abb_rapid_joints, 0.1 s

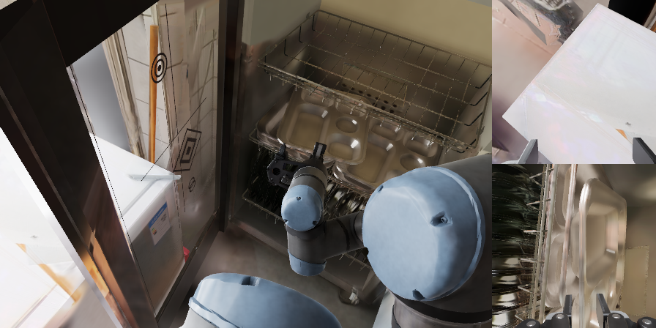R joints 100 -61 126 -213 -125 -72, 607 -217 352, 79 -44 -43, 38 -19 90, 26. L joints -23 -66 -103 -88 64 63, 373 537 612, 48 1 -88, 0 -100 -1, 87. Camera 26 119 1019, 64 -16 -75, -15 -98 8
T_ROB_R: MoveAbsJ [100.2,-61.5,125.7,-212.8,-125.2,-72.0], vmax, fine, tool0;
T_ROB_R: g_MoveTo 25.9;
T_ROB_L: MoveAbsJ [-23.0,-65.5,-103.3,-88.2,63.9,63.4], vmax, fine, tool0;
T_ROB_L: g_MoveTo 87.1;

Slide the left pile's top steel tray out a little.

T_ROB_R: MoveAbsJ [99.8,-61.0,125.2,-213.0,-124.9,-72.3], vmax, fine, tool0;
